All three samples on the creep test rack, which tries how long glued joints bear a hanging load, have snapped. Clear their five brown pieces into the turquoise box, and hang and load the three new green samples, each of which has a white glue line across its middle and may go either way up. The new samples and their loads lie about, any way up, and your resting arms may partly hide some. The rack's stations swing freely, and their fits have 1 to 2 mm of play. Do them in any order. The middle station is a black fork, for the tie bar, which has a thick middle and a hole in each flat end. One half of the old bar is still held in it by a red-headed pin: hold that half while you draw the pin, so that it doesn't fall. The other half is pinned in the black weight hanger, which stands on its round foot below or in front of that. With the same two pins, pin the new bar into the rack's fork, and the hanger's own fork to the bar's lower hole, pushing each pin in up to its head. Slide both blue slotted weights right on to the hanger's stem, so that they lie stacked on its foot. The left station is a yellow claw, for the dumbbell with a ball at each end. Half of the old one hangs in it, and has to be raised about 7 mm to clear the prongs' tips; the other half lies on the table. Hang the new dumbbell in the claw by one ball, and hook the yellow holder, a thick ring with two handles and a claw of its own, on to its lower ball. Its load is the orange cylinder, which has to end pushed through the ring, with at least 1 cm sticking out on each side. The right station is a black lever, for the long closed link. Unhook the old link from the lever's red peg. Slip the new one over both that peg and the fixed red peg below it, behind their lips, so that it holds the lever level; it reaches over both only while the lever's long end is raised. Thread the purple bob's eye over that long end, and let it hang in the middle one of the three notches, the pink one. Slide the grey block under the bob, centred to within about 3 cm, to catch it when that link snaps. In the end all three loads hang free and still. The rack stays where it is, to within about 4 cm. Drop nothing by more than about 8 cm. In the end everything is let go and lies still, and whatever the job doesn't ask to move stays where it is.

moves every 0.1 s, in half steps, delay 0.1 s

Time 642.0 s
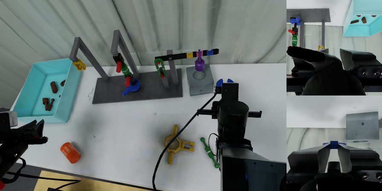C557 R530650326516552584402501518014 L381616310506547588400499507027

R447462472504486497490
R435472488504484497490
R427484497504482499490
R432490502504482499490
R435492512504484499490
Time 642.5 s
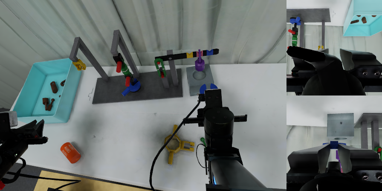C557 R516646323506552586400501506014 L381616310506547588400499507027

R430494521506482499490
R427498525506482499490
R450494520506486499490
R451492522506488499490
R439496525506484499490
